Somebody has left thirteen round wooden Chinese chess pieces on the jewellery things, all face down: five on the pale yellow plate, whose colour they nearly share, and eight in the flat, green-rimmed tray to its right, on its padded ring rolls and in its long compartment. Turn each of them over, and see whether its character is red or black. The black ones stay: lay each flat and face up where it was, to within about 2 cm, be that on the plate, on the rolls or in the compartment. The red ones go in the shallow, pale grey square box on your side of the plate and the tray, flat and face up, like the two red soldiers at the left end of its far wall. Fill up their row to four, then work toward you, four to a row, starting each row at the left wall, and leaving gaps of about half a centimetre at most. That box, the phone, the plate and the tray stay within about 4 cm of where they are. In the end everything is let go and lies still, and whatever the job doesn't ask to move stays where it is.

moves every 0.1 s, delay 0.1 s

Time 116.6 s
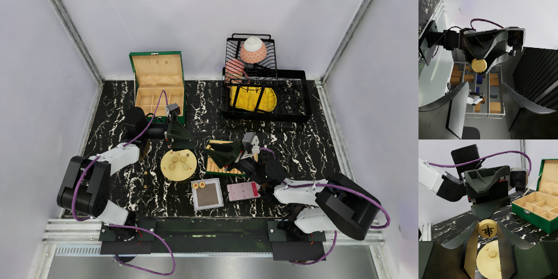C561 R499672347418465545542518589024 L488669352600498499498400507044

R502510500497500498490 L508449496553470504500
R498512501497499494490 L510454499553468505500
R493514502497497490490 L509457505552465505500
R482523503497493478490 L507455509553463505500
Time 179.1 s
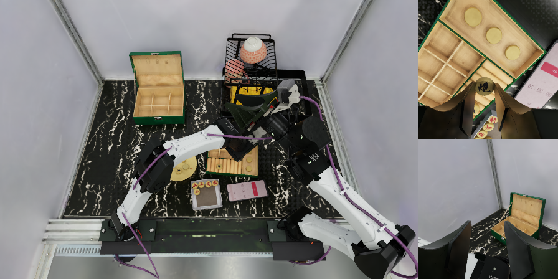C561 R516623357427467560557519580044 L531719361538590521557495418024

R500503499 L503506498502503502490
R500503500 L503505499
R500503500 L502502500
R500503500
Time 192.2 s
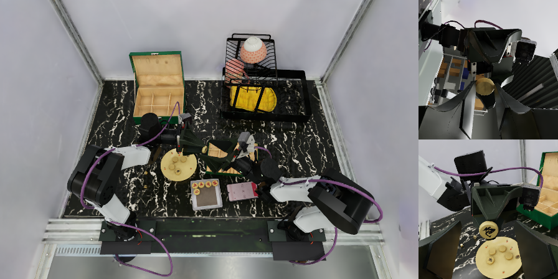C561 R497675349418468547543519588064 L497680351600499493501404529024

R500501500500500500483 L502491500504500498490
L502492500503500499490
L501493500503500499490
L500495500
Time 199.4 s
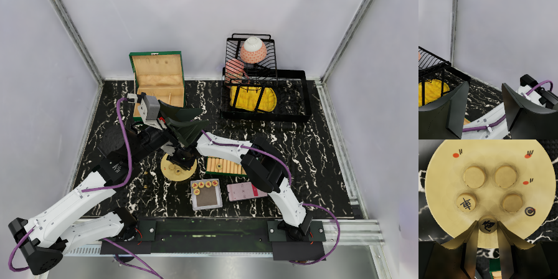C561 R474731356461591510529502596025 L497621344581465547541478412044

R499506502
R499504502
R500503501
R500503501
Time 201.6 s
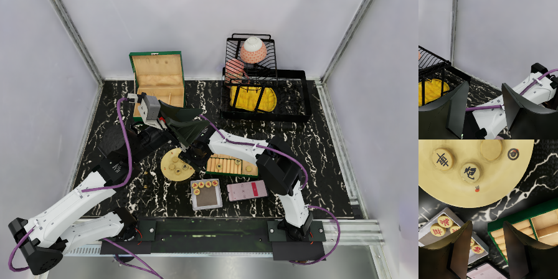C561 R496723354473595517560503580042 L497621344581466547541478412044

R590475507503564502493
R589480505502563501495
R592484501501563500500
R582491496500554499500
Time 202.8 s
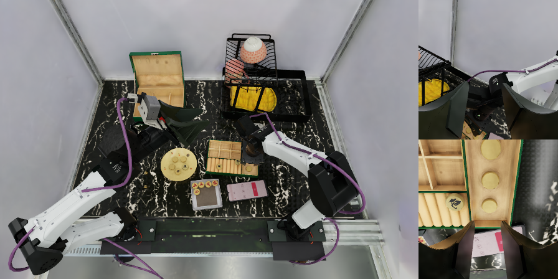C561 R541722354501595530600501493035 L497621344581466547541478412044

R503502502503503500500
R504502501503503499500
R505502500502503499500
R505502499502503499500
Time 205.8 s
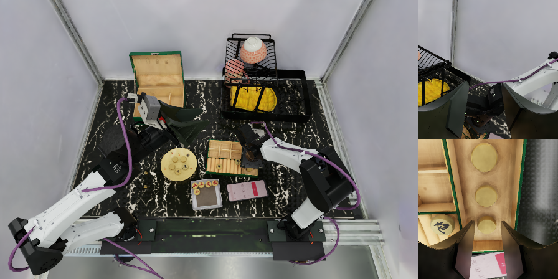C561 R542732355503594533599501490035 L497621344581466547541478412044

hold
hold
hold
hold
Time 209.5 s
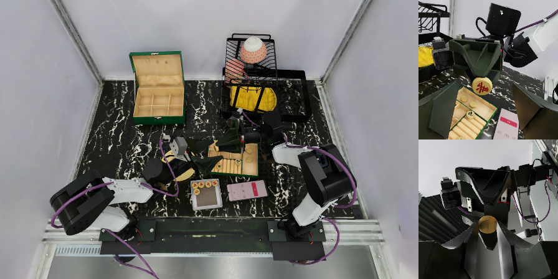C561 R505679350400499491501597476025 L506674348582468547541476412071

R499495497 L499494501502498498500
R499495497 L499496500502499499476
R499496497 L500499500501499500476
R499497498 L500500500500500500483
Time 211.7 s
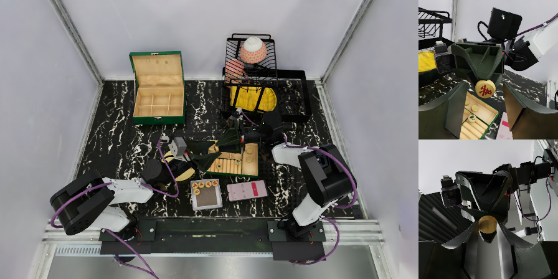C561 R505678349401498489501597477025 L506672348581465547542478412048

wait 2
L500501500500500500468
L500501500500500500468
L500501500500500500477
L500501500500500500492
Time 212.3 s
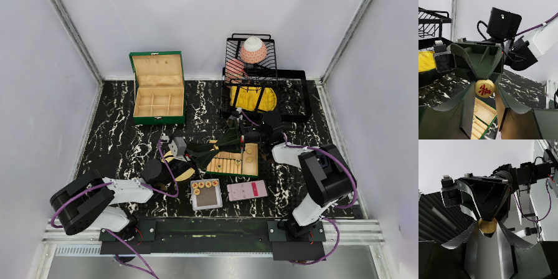C561 R505678349401498489500597477025 L506672348581465547542478412024

L500501500500500500492
L500501500500500500492
R500500500500500500521
R500500500500500500521
R500500500500500500517
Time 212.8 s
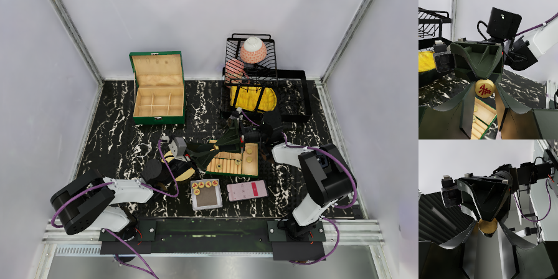C561 R505678349401498489500597477043 L506673348581465547542478412024

hold
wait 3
R507501503 L497498499
R514502506 L494498498
R525503512 L491499495500500501490
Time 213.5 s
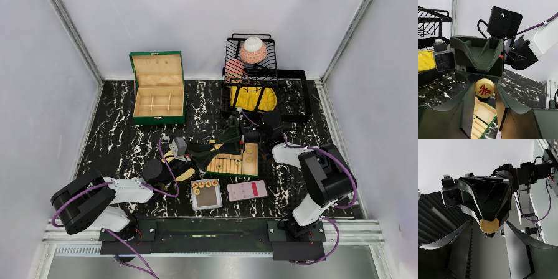C561 R506678349401498488501597478044 L506673348581465547542478412024

R533505516500500498500 L488500492500500503490
R532512515503501490500 L487511489500501512490
R527521512504501481500 L489524488499502522490
R526534505506503466492 L491546484498503539490
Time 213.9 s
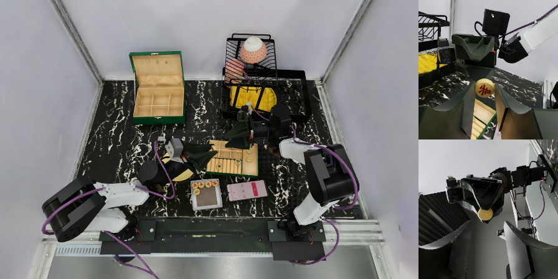C561 R515677357400502493503599483044 L503669344583466545541481411024

R532550501508505452492 L492565481497504553490
R541566501510509437494 L493579478497505565490
R551577502513511422500 L493586474496507572490
R561586500515512410500 L488596469496507578490
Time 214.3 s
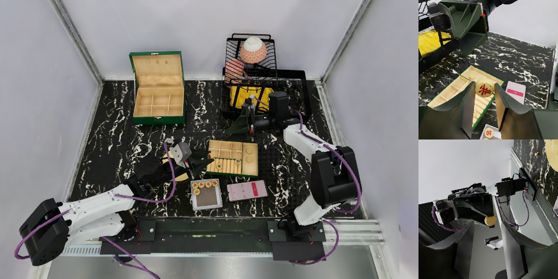C561 R515681363402521502521597491037 L504679339591502541541498409024

R570592496515511402500 L479599468497507581490
R575591492513510401500 L471596471499506580490
R573583490511509408500 L464587476500505576490
R565569497510509423500 L461572484502503562490
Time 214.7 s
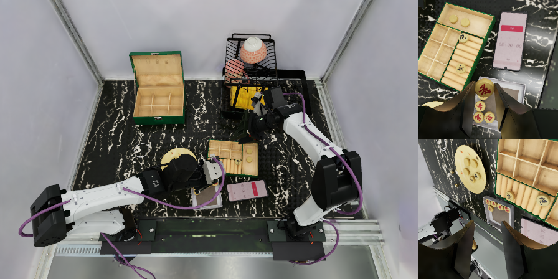C561 R528701364446582520583555499037 L507703328572562531525519405024

R558555507511510437500 L464555490503502549490
R547548510508510456500 L469541498504501531490
R537549507504509469500 L477531504504500519490
R527549502500507480500 L485521507504500510490
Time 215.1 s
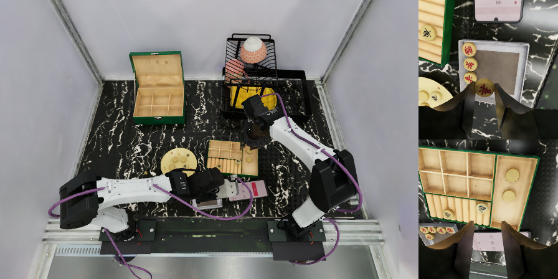C561 R539711366489594533599512498037 L501719325544585529514526404024

R518544500499505487500 L488518506503500506490
R511533500499504492500 L490515504503501505490
R507525500499503494500 L491510503503501504490
R506521498499503495500 L493507503503500504490
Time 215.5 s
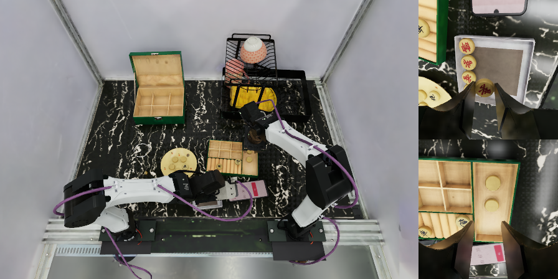C561 R542718367496594534600505496037 L500722326543585530513527405024

R506520496498503495500 L492506503502500504490
R506521495497503495500 L491507502502500504490
R507521494496503495500 L491507502502500504490
R506518494496503496500 L492506501501501504490
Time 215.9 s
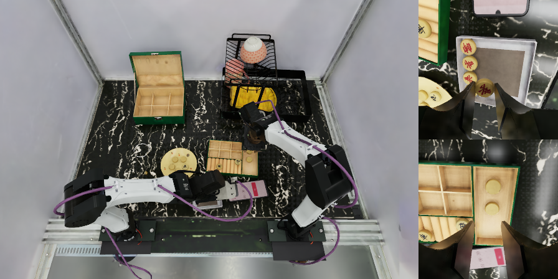C561 R542720367498594534600503496037 L500723326542585531513528405024

R504511496498502498500 L494504501501501503490
R502503499 L497502501
L497501500
R500498501 L498501500
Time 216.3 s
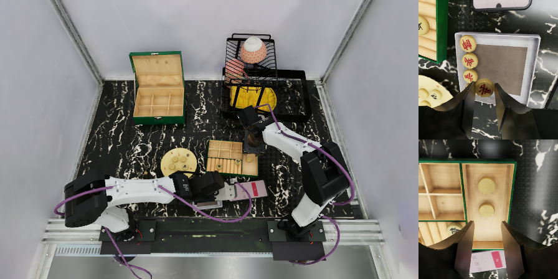C561 R543723366501595532600501494037 L499724326541586532512530405024

R500498500
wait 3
R500498500
R500498500
R500498500
R500498500
R500503500 L499503500
R500508499 L499506501
R499516499 L499512503
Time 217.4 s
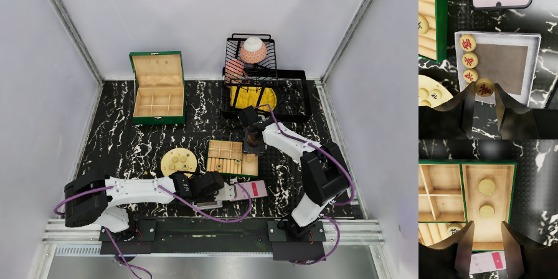C561 R543724365501595532600501494037 L498724326540586532511530405024

R498523500 L500516505
R497522503 L503515506
R497521504 L506511507500500496490
R496517504 L509506506501500495490
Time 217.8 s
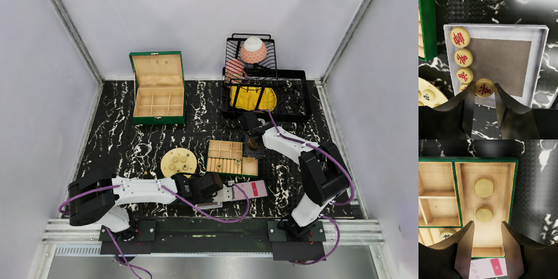C561 R544728365501594533600501494037 L496730327536588531511530405024

R497516503 L510503505501500495490
R498513501 L509501503500500495490
R498511501 L508500503500501496490
R499510500 L506499502500501497490
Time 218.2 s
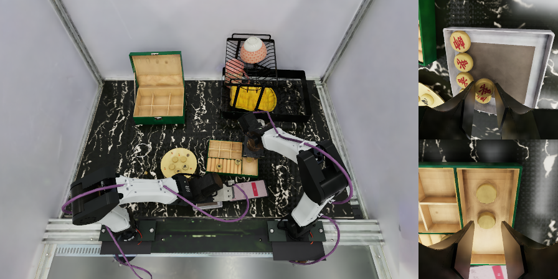C561 R543730366500594534600502494037 L496731328538587532511530405024

R499510499 L506499502500501497490
R499510499497500498500 L506499501
R500510498497500498500 L506499501500500497490
R500508498 L505499501
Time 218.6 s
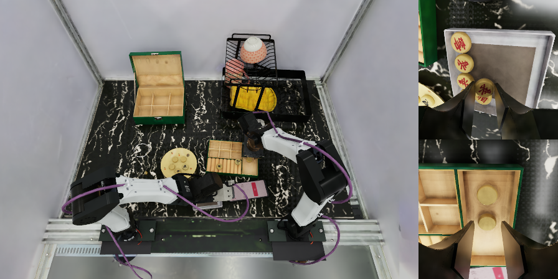C561 R543732365501594533600501494037 L497731328539586532511530405024

R499503500 L504499501
R499499501 L502500500
R499498502
R499498502
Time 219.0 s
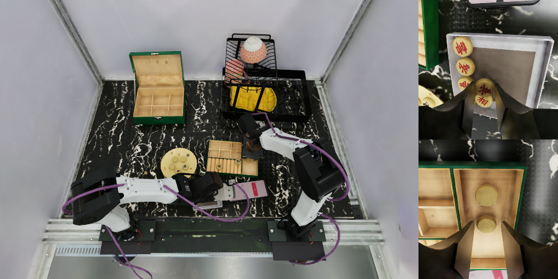C561 R543733365501595532600501494037 L498731328540586532512530405024

R500498502
R500498502
R500498502
R500498502
R499498502
R499498502
R499498502 L498500500
R499498501 L496500499
L494500499
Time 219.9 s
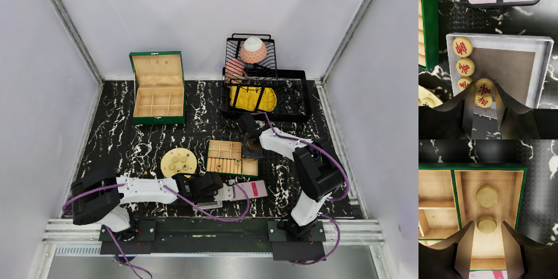C561 R543733366501595532600501494036 L498731328540586532512530405024

L492499499
L493499499
L493499499
L493499499
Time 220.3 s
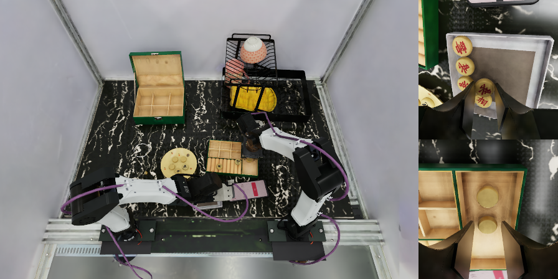C561 R543733365501595532600501494036 L498731328541585532512530405024

L493499499
R500500500500500500479 L493499499499500501514
R500500500500500501479 L494499499499500501508
R500500500500500501485 L495500499499500501506
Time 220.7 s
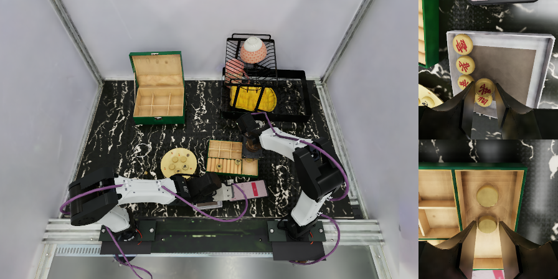C561 R543733365502595532600500494025 L497731329541585533513531406034

R500500500500500500492 L496501498
R500500500500500500492 L498501498
R500500500500500501492 L498501498
hold
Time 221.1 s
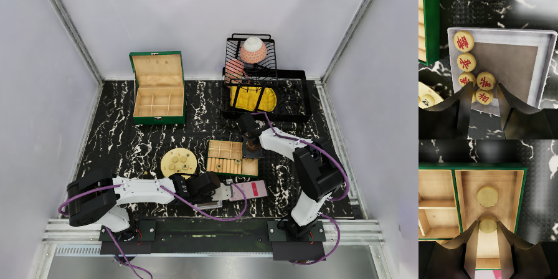C561 R543733365502595532600500494025 L496731328541585532513530405032

R500489500 L499500501
R500479500 L500500502
R500462500 L500500505
R500449501 L501500508
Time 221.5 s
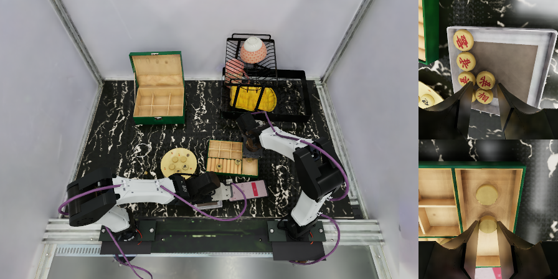C561 R543730365502595531600500494025 L496731328541586532512529405032

R498451498500499505490 L501500508
R497460493498499509490 L502500509
R490468485492496520490 L502500509
R482469481488494531490 L502500509
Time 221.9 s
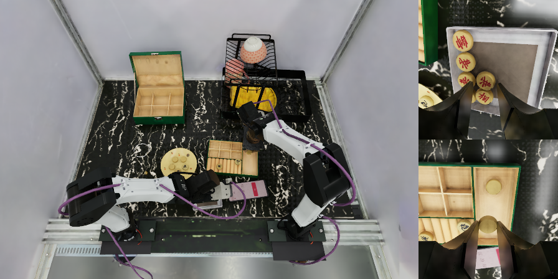C561 R541717366496595532600506494025 L496731329542586530512527405032

R471459481485492545490 L502500509
R461448479485489556490 L502500508
R452440476484487564490 L502492506
R447435473484485568490 L503484502
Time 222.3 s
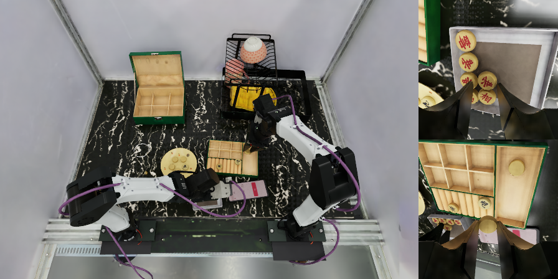C561 R535709363456588518589545491025 L496731330541586530512528405032

R445431472484484571490 L503472499
R446429471484484573490 L506460497
R451434473484486570490 L510456498502500492500
R458439473483487566490 L510457499502499486500
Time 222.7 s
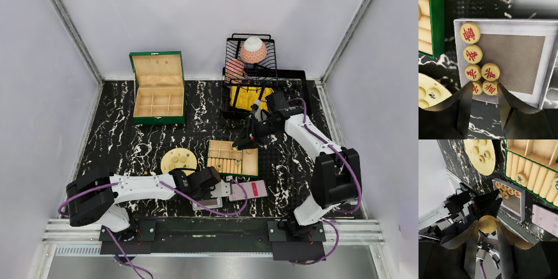C561 R520694357412548501548587487025 L495725330537588531511529405032

R463444477488488554490 L510455503502498473500
R465442477495488545490 L511451506501497462500
R467447474500488536490 L512443511500495448540
R468456469501489529490 L520433513501495438540
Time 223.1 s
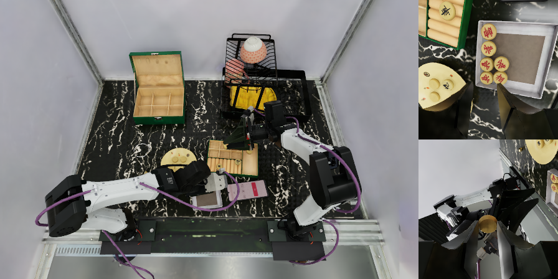C561 R513688357402520498520595476025 L492716332551579534520528406037

R475465467500489522490 L527424514502496430529
R482474469500490517490 L531416514503497427500
R490481474501492512490 L531410513504499425500
R498486482502494508490 L529403512505500423500
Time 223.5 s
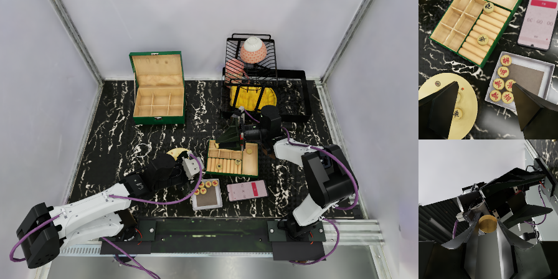C561 R505680352400502492504597475025 L492701340582535546546508412072

R503493489503496505490 L529403511507501428500
R503500490502496503490 L528403511508501431500
R503504490501497501490 L529414511508501442500
R503507490500497500490 L530423511509501450500
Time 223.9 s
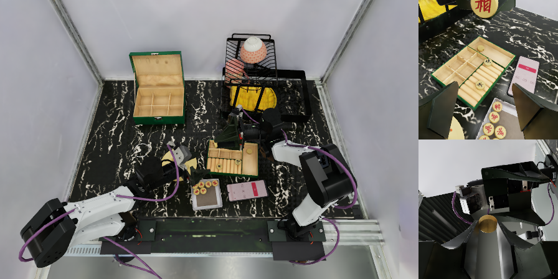C561 R504676351400498491500598478025 L499689345587499549548487413072

R503507492 L526432507509501460500
R502503495 L522440503509502469500
R501501497 L514438496511503475500
L508441494511503479500
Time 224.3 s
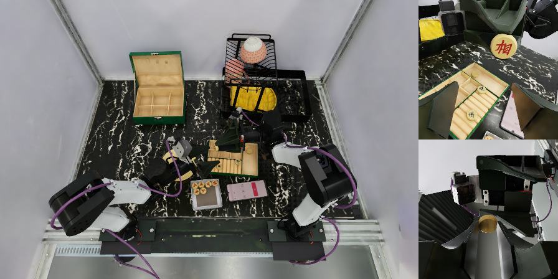C561 R505677349401498489500597478025 L504683350584480551547478415072

L505456491508503485500
L505467491506503488500
L505470491505503490500
L505470491505503490500
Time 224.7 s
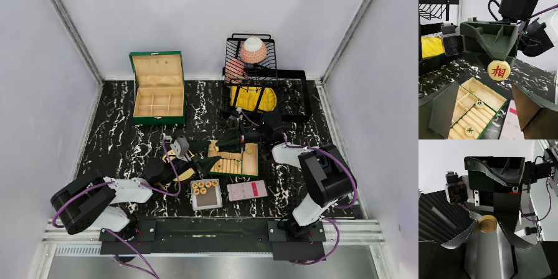C561 R505678349401498489500597478025 L505679350582474551546478414072

L504474492504503491476
L501480494504502493476
L499486497503501495482
L499492498502501497500
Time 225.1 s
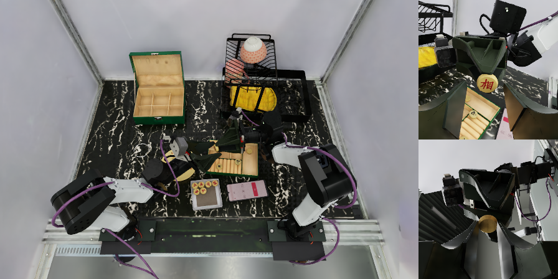C561 R505678349401498489500597478025 L506674348581466548542478412048

L500496499
hold
hold
L500502499
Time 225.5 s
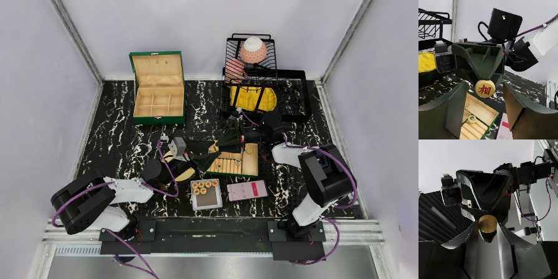C561 R505678349401498489500598478025 L505672348581464547542478412048

L500502499
L500502500
L500503500
L500503500
L500503500
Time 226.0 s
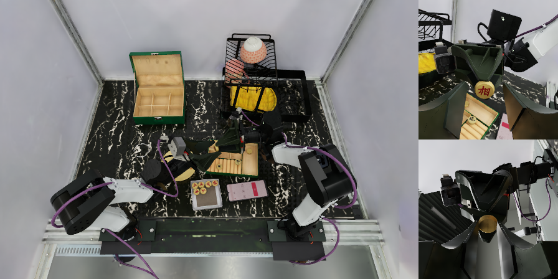C561 R505678349401498489501597478025 L505672348581464547542478412048

L500503500
L500503500
L500503500
L500503500
L500503500
L500502500
hold
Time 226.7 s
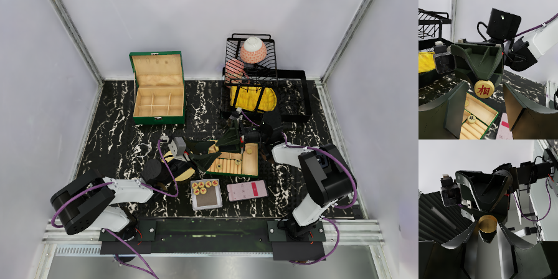C561 R505678349401498489501597478025 L506672348581465547541478412048

hold
hold
hold
L500501500500499501468
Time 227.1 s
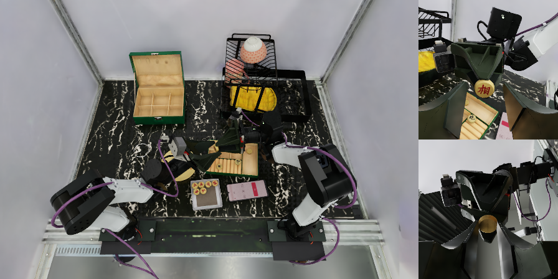C561 R505678349401498489501597478025 L506672348581465547541478412048

L500501500500499500468
L500501500500499500477
L500501500500500500492
L500500500500500500492
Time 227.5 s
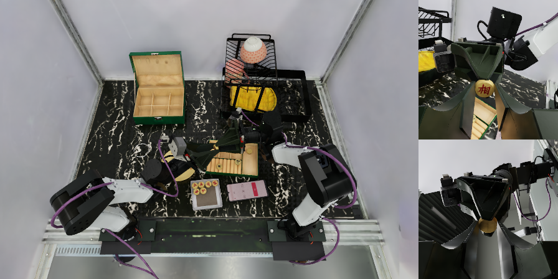C561 R505678349401498488501597478025 L506672348581465547541478412024

L500500500500500500492
R500500500500500500521
R500500500500500500521
R500500500500500500517
hold
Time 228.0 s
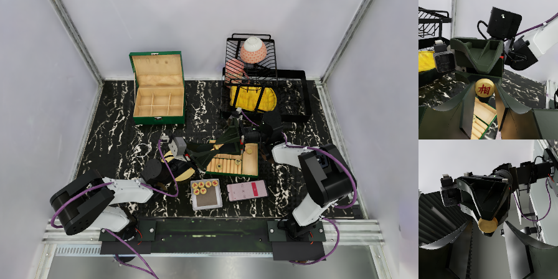C561 R505678349401498488501597478044 L506672348581465547541478412024

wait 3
R507500504 L497500499
R514501507 L495500498
R525503513 L491501495500500501490
R533505518501500498500 L489503493500500503490
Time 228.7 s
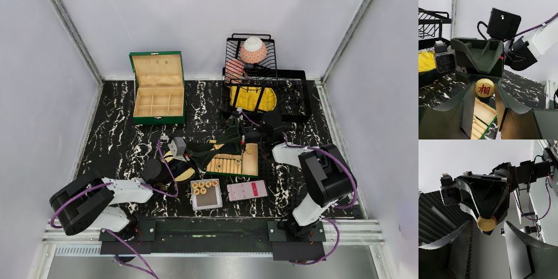C561 R508678350401498489501597478044 L505671347581464547541478412024

R533512519503501490500 L491514489499501513490
R528518517505501482500 L495524488499502522490
R526524516509503467491 L499544484498504539490
R532533514513504454491 L502563480497505552490
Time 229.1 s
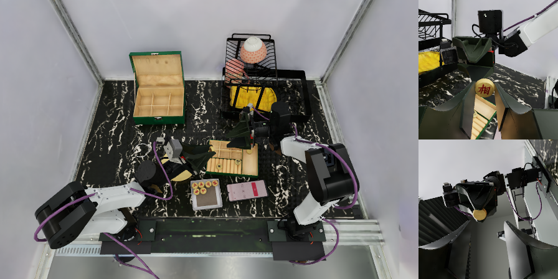C561 R515682357400505492507598479042 L502671344584472546543484411024

R542546517516507438494 L505577477496507564490
R552558521519510423500 L503585474495508570490
R562570521520510411500 L496593474495506575490
R571579519518510402500 L488596474496505578490
